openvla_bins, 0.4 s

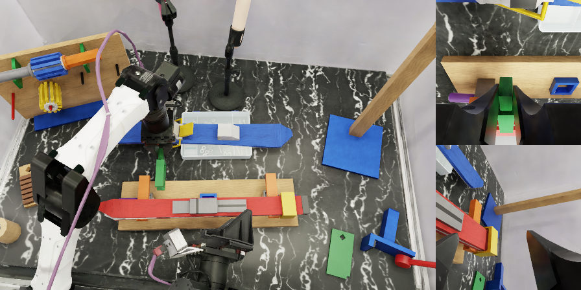R 39 160 712, 13 -86 49, 36 -42 -83, 79. L -144 18 851, -1 42 91, 100 -1 2, 14. Camera 893, 1 -41 -91

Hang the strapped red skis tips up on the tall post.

96 151 143 128 147 94 221 128 128 128 128 128 128 0
